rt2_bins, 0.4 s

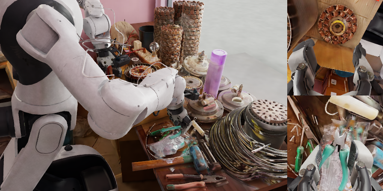R 419 -304 61, 34 4 -94, 34 -94 9, 46. L 233 22 160, 11 -22 -97, -95 -32 -4, 61. Camera -19 -911 720, 33 75 -57, 91 -41 -1

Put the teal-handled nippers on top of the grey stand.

0 128 128 140 128 127 128 252 128 128 128 128 128 128 125
